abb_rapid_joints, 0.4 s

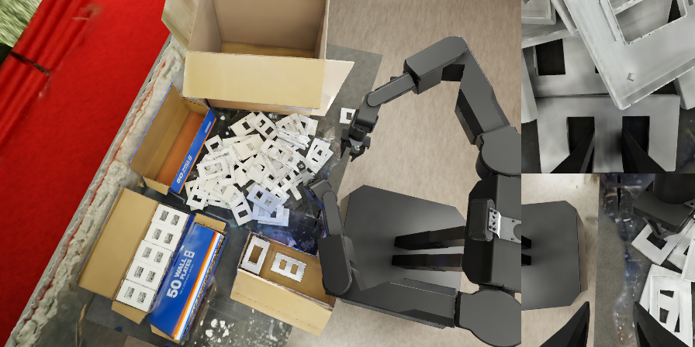R joints -64 65 86 -101 -58 44 31, 345 -225 134, 5 57 -82, 100 -10 -1, 36. L joints 57 -2 -91 69 66 24 -58, 459 -110 13, 20 -23 -95, -73 -69 1, 22. Camera 554 203 1263, 7 -25 -97, -97 -25 -1
T_ROB_R: MoveAbsJ [-63.8,64.6,86.5,-101.0,-57.7,43.8,30.9], vmax, fine, tool0;
T_ROB_R: g_MoveTo 36.3;
T_ROB_L: MoveAbsJ [57.4,-1.7,-91.1,69.0,66.4,23.9,-58.0], vmax, fine, tool0;
T_ROB_L: g_MoveTo 22.0;

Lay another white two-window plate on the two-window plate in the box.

T_ROB_R: g_MoveTo 35.4;
T_ROB_L: MoveAbsJ [57.3,-3.9,-91.8,73.5,66.0,26.2,-58.7], vmax, fine, tool0;
T_ROB_L: g_MoveTo 12.2;
